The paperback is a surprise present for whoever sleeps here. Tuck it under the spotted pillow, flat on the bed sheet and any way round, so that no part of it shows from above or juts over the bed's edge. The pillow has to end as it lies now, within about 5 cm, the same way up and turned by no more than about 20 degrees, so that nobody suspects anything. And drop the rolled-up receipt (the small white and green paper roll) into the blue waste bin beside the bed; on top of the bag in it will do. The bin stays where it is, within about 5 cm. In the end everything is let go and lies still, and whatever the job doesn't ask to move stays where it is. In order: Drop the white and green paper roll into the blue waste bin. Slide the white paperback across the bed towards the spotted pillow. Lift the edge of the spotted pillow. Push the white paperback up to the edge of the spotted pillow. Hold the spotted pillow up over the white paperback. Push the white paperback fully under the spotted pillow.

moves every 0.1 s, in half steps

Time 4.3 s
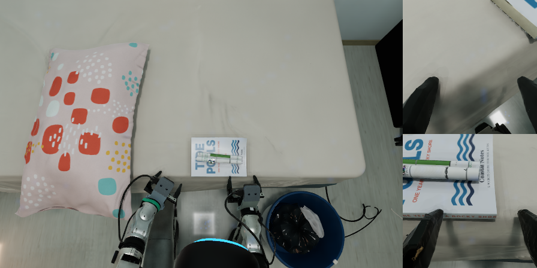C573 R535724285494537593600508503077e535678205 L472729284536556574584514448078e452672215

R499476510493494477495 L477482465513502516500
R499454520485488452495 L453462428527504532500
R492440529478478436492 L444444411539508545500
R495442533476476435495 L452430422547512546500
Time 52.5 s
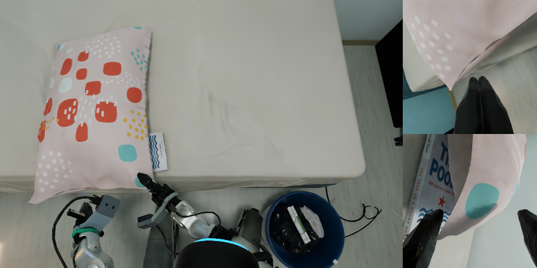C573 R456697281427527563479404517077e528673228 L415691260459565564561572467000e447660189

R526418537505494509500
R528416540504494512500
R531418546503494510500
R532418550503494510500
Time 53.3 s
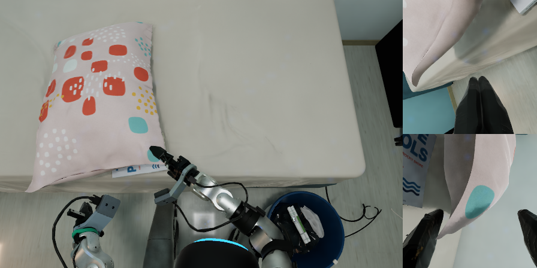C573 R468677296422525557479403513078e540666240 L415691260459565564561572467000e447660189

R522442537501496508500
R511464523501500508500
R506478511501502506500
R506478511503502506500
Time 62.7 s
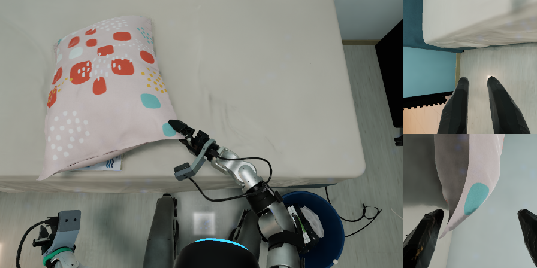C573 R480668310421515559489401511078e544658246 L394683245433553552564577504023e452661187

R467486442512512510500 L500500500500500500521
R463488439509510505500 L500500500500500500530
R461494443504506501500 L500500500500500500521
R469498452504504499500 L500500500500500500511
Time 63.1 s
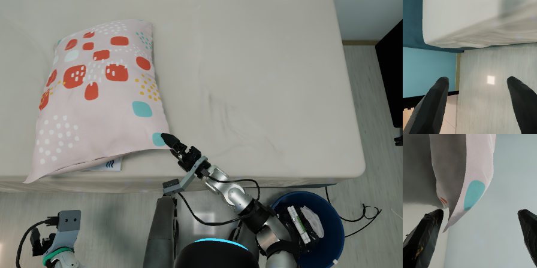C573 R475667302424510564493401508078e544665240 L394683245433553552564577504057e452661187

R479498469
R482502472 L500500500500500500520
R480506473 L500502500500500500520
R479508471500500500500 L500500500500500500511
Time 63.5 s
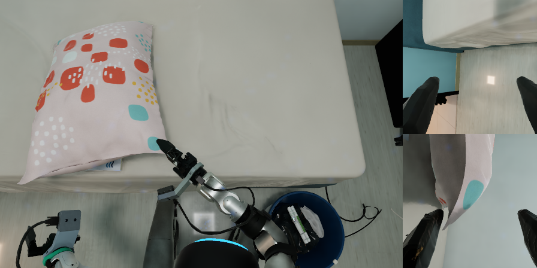C573 R472666297425510565493400507078e543667237 L394683245433553552564577504077e452661187

R482508472
R484506476
R482506476
R482506476
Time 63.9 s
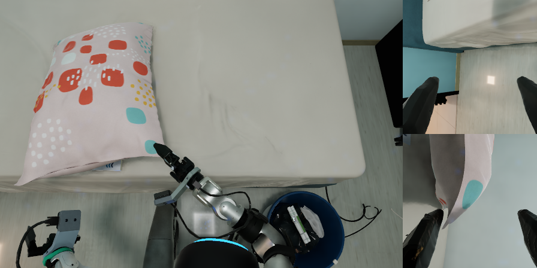C573 R471667295425510566493400507078e542669236 L394683245433553552564577504077e452661187

R482506476
R487506480
R490504485
R492504487
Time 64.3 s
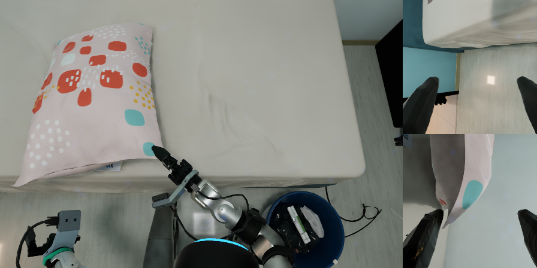C573 R469667293426510566493400507078e541669235 L394683245433553552564577504077e452661187

R492504489
R492504489
R492506489
R493504491
R495502493
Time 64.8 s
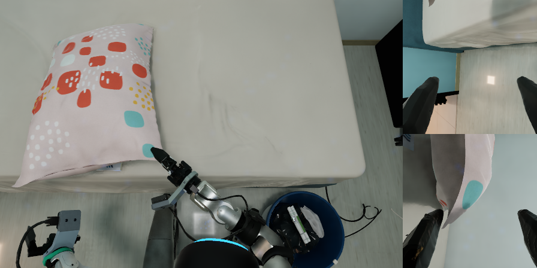C573 R469667292425510566493400507078e541670234 L394683245433553552564577504077e452661187

R497500496
hold
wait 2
R494526487497500496500
R486550474495498495500
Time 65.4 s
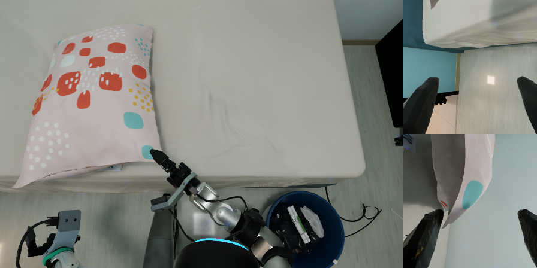C573 R468669290425511565492401507078e540670233 L394683245433553552564577504077e452661187

R478568463493496491500
R476574463492496489500
R482550476495498493500
R480550473497496492500
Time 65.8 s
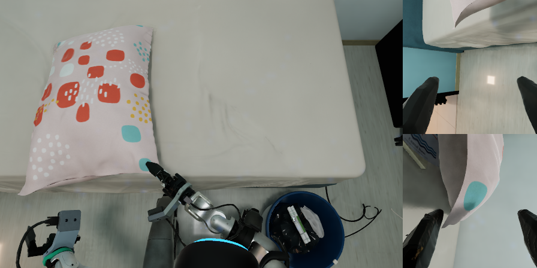C573 R464679285424516562488401511078e539672230 L394683245433553552564577504077e452661187

R473554468497494492500
R477548469495494495500
R470546464495488493500
R464546459495482493500
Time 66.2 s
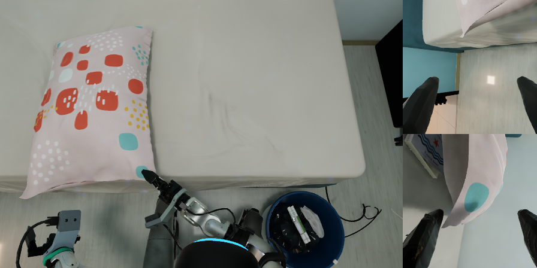C573 R460685280422518560486402512078e536673228 L394683245433553552564577504077e452661187

R448550447495472491500
R443546446495468491500
R444542448495468491500
R446540447493470491500
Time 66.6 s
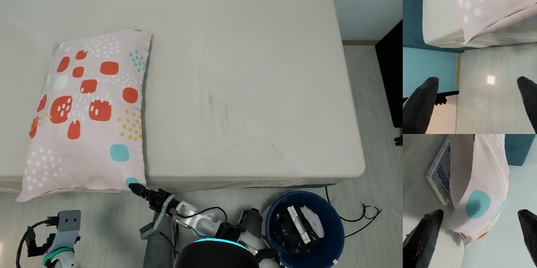C573 R450692271413524543478403510078e531672230 L394683245433553552564577504077e452661187

R446538451492474489500
R447534453494476489500
R451536457494478489500
R458540462494482489500
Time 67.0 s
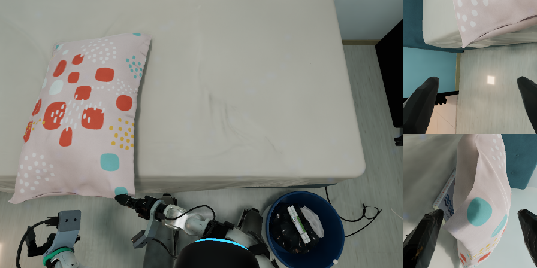C573 R440696263409529529472404508078e524670232 L394683245433553552564577504077e452661187

R469546470494486487500
R478550475494490489500
R490552485494494489500
R495552491495498491500
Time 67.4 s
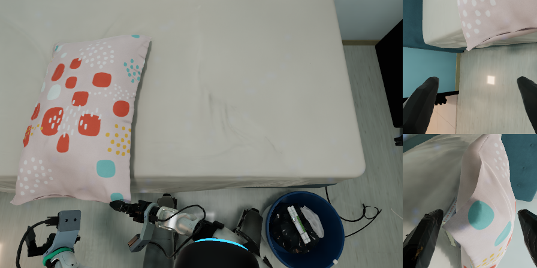C573 R436703259409534523467406507078e517667232 L394683245433553552564577504077e452661187

R503548495495500491500
R508544499495502493500
R524532498497504492500
R540528494497504492500
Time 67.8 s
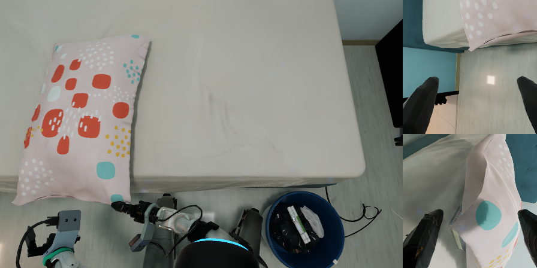C573 R436707259409535523466406509078e513665232 L394683245433553552564577504077e452661187

R564508495499508494500
R564482484500508500500
R551484488500506500500
R544480498499514504500
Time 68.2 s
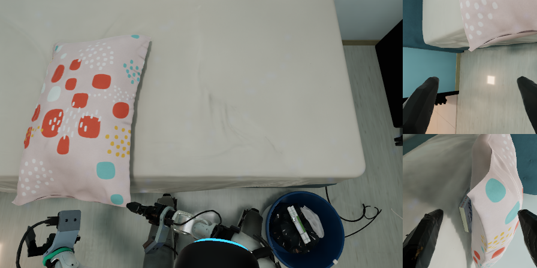C573 R447707258411536527466407510078e529672230 L394683245433553552564577504077e452661187

R558490512497524505500
R565502519496526501500
R560496523498526502500
R567498527497530505500
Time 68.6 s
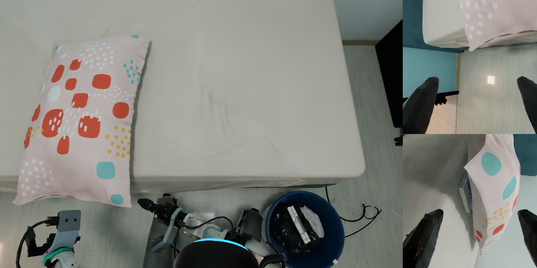C573 R457704262414532540472405515078e538674225 L394683245433553552564577504077e452661187

R569506526494530503500
R567500527497530505500
R564500525496528503500
R566504523494528503500
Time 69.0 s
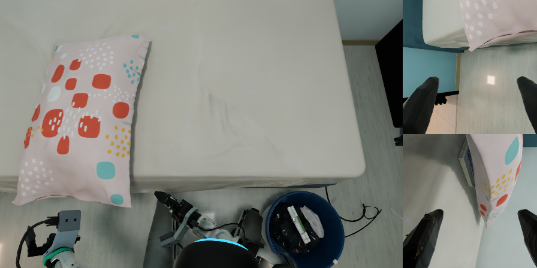C573 R469702267421529555479404520078e544675220 L394683245433553552564577504077e452661187

R543506514496518501500
R536510511496516501500
R533512507494514499500
R537514507494514499500
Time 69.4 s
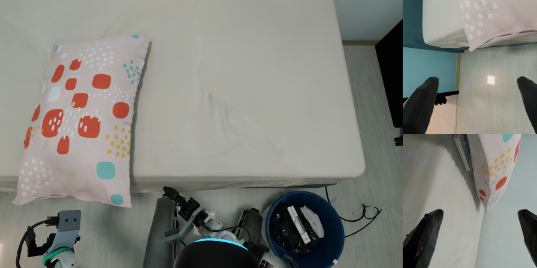C573 R474701270426527561483404521078e546675217 L394683245433553552564577504077e452661187

R533512505494512499500
R529514502494510499500
R524516500494510499500
R522516501493508497500
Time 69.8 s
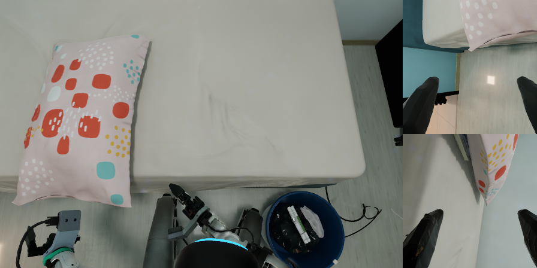C573 R478700272429525566486403522078e548675216 L394683245433553552564577504077e452661187

R522516501493508497500
R522516499493508497500
R518520495491506497500
R513518494493504497500
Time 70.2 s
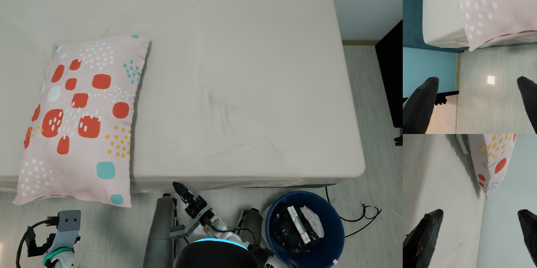C573 R480700273432525569488403523078e548675215 L394683245433553552564577504078e452661187

R509518493493502497500
R507518491493500495500
R507520491493500495500
R507520491493500495500
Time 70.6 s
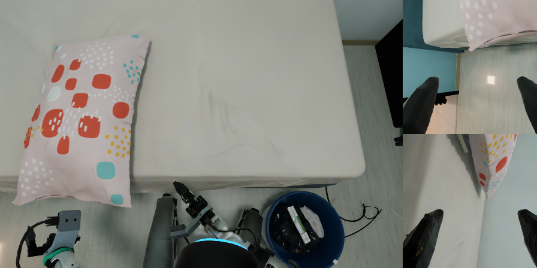C573 R481700273432526569488404524078e549675215 L394683245433553552564577504078e452661187

R505516491495500497500
R503512493
R501510496
R502506500
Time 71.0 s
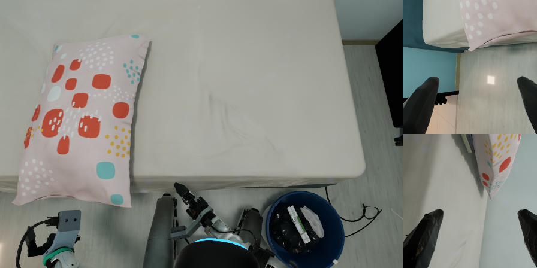C573 R481702272432527568487404525078e549675214 L394683245433553552564577504078e452661187

hold
hold
hold
hold
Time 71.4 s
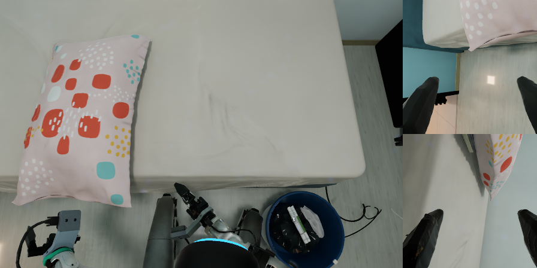C573 R481702272432528568486404526078e549675214 L394683245433553552564577504078e452661187

hold
hold
hold
hold
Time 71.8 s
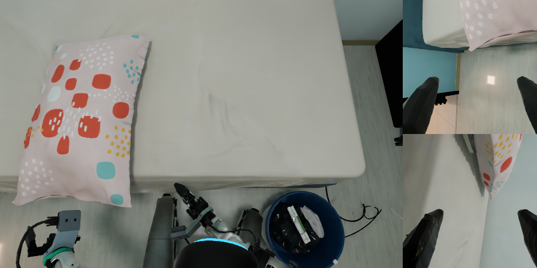C573 R481702272432528568486404526078e549675214 L394683245433553552564577504078e452661187

hold
hold
hold
hold
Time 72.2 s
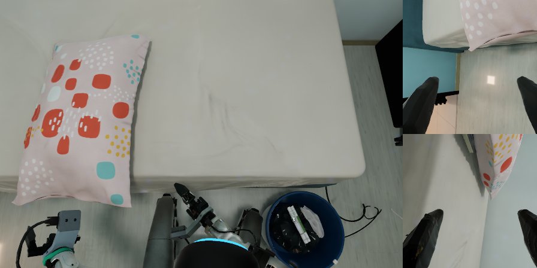C573 R481702272432528568486404526078e549675214 L394683245433553552564577504078e452661187

done
